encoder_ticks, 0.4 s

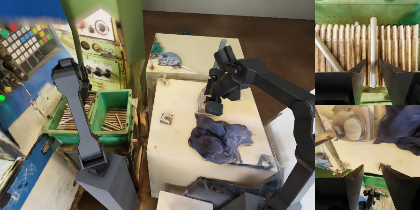R joints 36 105 94 -54 -8 120, 345 -33 154, 25 35 -90, -95 -8 -30, 34. L joints 37 129 80 -32 -20 -66, 305 613 -63, -10 36 -93, 97 25 0, 26. Camera -181 17 688, 62 19 -77, 29 -96 0
2452,3248,3117,1433,1958,3411,34,2464,3515,2954,1684,1817,1295,26

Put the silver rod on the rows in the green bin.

2452,3248,3117,1433,1958,3411,34,2427,3423,2974,1563,1815,1257,38
